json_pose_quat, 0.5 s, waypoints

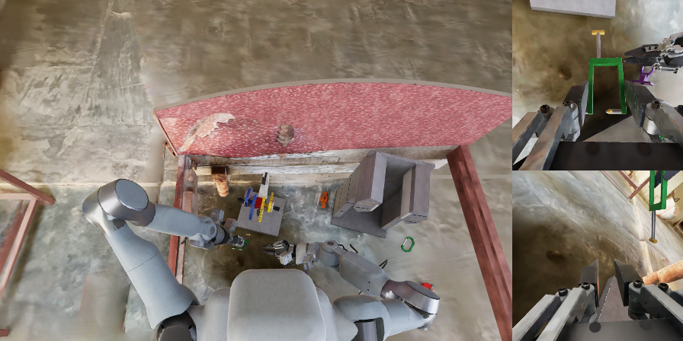R 275 -9 180, 16 90 -42, 75 17 64, 19. L 282 88 266, -2 -42 -91, -21 -88 42, 39. Camera 53 30 1549, 40 -1 -91, -1 -100 0
{"right": {"position": [0.275, -0.009, 0.180], "rotation": [0.162, -0.388, -0.746, -0.516], "gripper": 0.019}, "left": {"position": [0.282, 0.088, 0.266], "rotation": [0.216, 0.971, -0.106, 0.014], "gripper": 0.039}}

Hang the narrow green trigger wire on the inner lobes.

{"right": {"rotation": [0.162, -0.389, -0.746, -0.515], "gripper": 0.020}, "left": {"position": [0.273, 0.065, 0.214], "rotation": [0.216, 0.972, -0.093, -0.009], "gripper": 0.000}}
